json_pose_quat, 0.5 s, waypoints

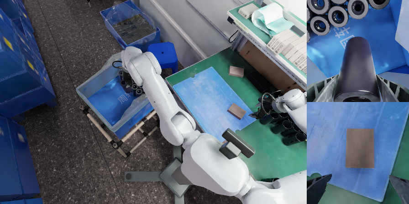R 470 -23 120, -1 34 -94, 100 5 0, 78. L 64 679 83, -25 13 -96, -46 -89 0, 51. Camera -231 110 1055, 31 31 -90, 71 -71 0
{"right": {"position": [0.470, -0.023, 0.120], "rotation": [0.125, -0.678, -0.714, -0.120], "gripper": 0.078}, "left": {"position": [0.064, 0.679, 0.083], "rotation": [0.033, -0.963, 0.232, 0.135], "gripper": 0.051}}

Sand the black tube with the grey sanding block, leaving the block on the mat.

{"right": {"rotation": [0.124, -0.679, -0.714, -0.120]}, "left": {"position": [0.080, 0.671, -0.002], "rotation": [0.050, -0.951, 0.229, 0.201], "gripper": 0.011}}
